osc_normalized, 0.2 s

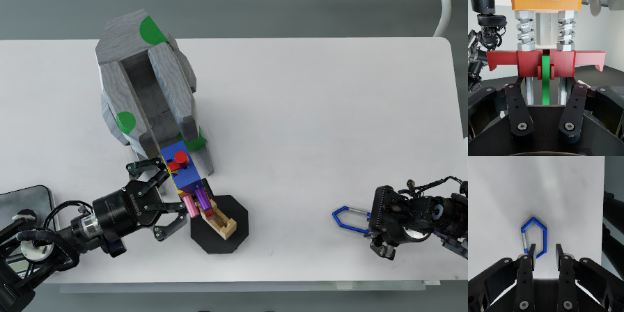R 307 -274 65, 6 25 -97, -97 23 0, 32. L 342 91 330, 44 -90 0, 90 44 -2, 54. Camera 141 18 1183, 28 1 -96, 2 -100 0

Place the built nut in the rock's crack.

[0.000, 0.000, 0.000, 0.000, 0.000, 0.000, 0.24, 0.008, 0.001, 0.000, 0.000, 0.000, 0.000, 0.71]
